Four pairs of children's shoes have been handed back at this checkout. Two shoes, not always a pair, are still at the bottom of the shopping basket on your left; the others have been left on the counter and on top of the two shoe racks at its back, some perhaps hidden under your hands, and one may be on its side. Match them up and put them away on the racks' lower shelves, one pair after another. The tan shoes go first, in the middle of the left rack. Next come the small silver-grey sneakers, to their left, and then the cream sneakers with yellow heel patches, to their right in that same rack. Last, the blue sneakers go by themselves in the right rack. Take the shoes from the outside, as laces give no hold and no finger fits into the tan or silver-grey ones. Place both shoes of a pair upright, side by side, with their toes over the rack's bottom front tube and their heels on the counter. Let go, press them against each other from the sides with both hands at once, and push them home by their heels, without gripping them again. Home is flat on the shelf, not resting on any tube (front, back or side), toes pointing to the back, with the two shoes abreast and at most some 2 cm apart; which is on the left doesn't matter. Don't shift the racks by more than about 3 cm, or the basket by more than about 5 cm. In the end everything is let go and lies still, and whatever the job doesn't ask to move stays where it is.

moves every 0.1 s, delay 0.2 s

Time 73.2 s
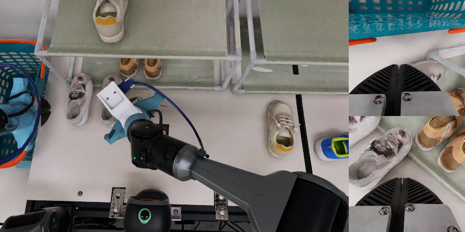C573 R471653307468577556575484564000 L416651305499589546504454589000

L502498500
L502498500
hold
hold
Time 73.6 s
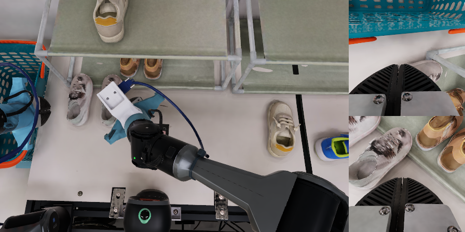C573 R471653307468577556575484564000 L416651305500589545502455589000

hold
hold
hold
R498509505 L501509505
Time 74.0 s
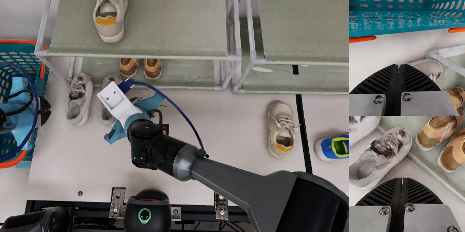C573 R471653307468577556575484564000 L416651305501589545503455589000

R496518510 L502517510
R494524514 L502524515
R492524516 L503527516
R491520516 L506526513
R488516515 L508523512
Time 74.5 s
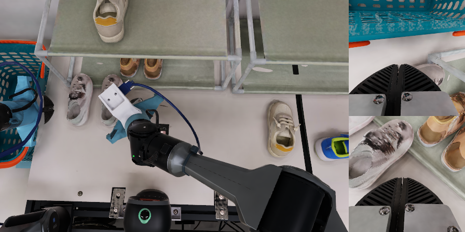C573 R471660309470578555574483565000 L416656308500590544502456590000

R485509512501500503500 L510517509
R482505509501500503500 L512512506
R480499506500500503500 L514507503
R479496504 L515504501
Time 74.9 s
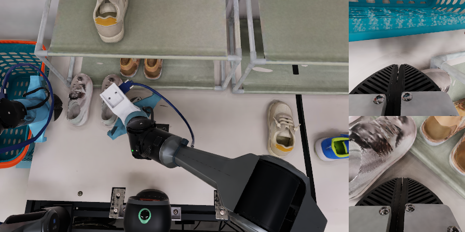C573 R469667313470578555574482564000 L419663311501590544503456590000

R480495503 L515503500
R481496501 L516502499
R480498499 L516502499
R479499498 L518503498
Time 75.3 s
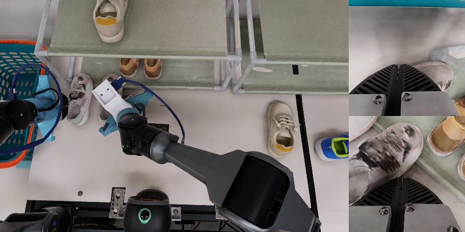C573 R463667315469577556575484564000 L423664312500590544502456590000

R484499498 L514503497
R489500498 L509503497
R494500498 L505503497
R494500498 L505503497
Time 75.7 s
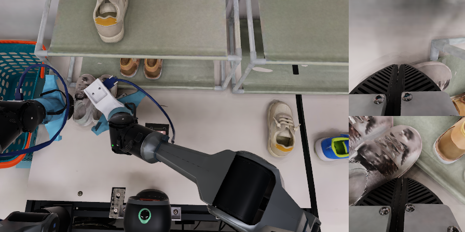C573 R459666315470577556576483563000 L427664312500589545501455589000

R494500498 L505503497
R494500498 L505503497
R508497497 L494500495500502501500
R523495496499500501500 L482498492499503502500
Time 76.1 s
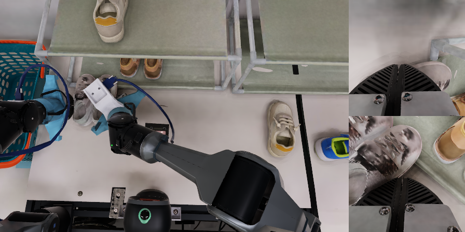C573 R459666315470577556576483563000 L427664312499589545502455589000

R535492495499502500540 L480495485498508504500
R541485497499504499540 L482492480498511506500
R542481498499506499540 L491491476498515509500
R542481497498507498540 L497491473498517511500
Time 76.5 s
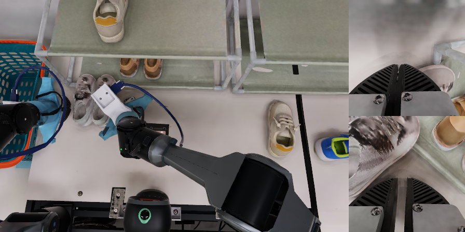C573 R465667312471579554575484565021 L423663310500590544508456589000

R544483495497508497540 L499492474498519512500
R547485494496508496537 L501493475498520512500
R549487494496509496521 L502494478498521512500
R549488494496509496508 L503494479498521512500
